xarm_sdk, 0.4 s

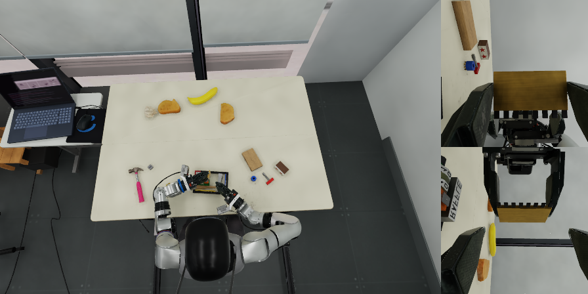R 244 -33 144, 70 71 0, 0 0 100, 75. L 292 10 143, 34 -94 1, 0 1 100, 62. Camera 68 -35 1104, 35 -2 -94, -7 -100 0
right.set_servo_cartesian([244.0, -33.1, 143.9, 90.1, -0.3, 135.4])
right.set_gripper_position(778)
left.set_servo_cartesian([292.0, 10.4, 143.3, 89.7, 0.4, 19.8])
left.set_gripper_position(641)

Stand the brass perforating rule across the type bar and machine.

right.set_servo_cartesian([244.2, -33.2, 143.9, 90.1, -0.3, 135.4])
right.set_gripper_position(775)
left.set_servo_cartesian([291.7, 10.1, 145.1, 89.2, 0.3, 19.7])
left.set_gripper_position(517)
